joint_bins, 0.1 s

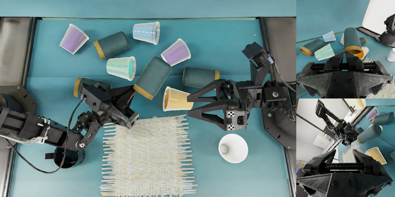R joints 2 -28 60 1 -18 47, -14 -100 220, -3 97 -25, 68 -16 -71, 64. L joints -17 16 41 -78 -65 25, 65 47 105, 73 -63 -26, -62 -78 13, 5. Camera -129 4 677, 28 0 -96, 0 -100 0

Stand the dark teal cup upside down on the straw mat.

129 137 124 126 129 147 255 133 125 137 150 130 119 6
